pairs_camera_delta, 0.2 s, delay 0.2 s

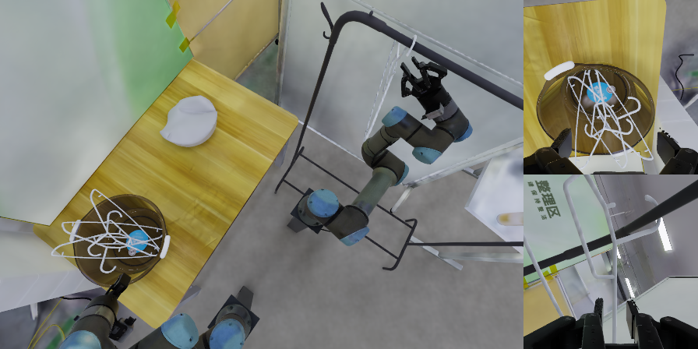R 451 -336 783, -72 -63 -31, 58 -28 -77, 27. L -450 346 770, -34 0 94, -62 75 -23, 88. Camera 1239, 0 -28 -96

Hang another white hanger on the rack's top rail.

R: position x=-1 y=+9 z=-11 rotation rx=+1.2 ry=+0.3 rz=+0.4 grip=+1
